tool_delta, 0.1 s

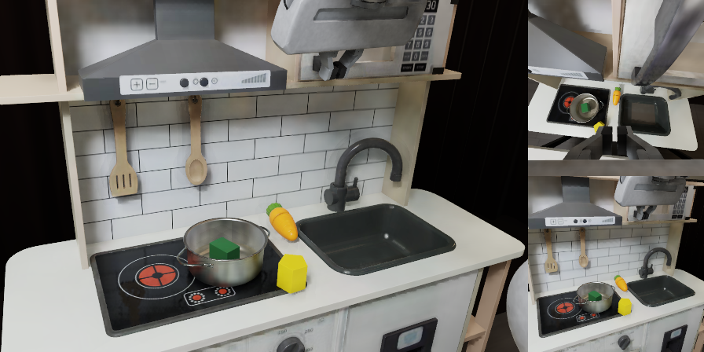R 96 107 610, -15 94 30, 85 -3 52, 5. Camera 399, 2 39 92, 100 -5 0

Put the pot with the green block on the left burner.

R479477532504497483501
